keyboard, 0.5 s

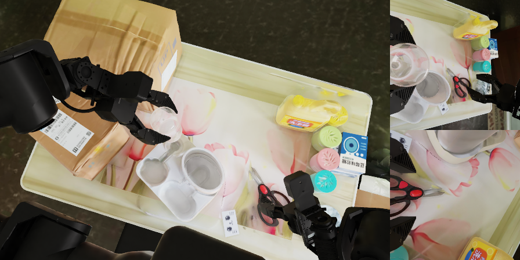R 218 946 61, -21 90 39, 92 4 40, 72. L -61 756 201, 60 80 -11, -25 6 -97, 55. Camera 1055, 0 97 24, 100 0 0

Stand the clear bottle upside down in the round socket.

R> d1 f13 s5 i1 q3 l2 x5 L> d4 f54 s1 k1 e1 j1 x40
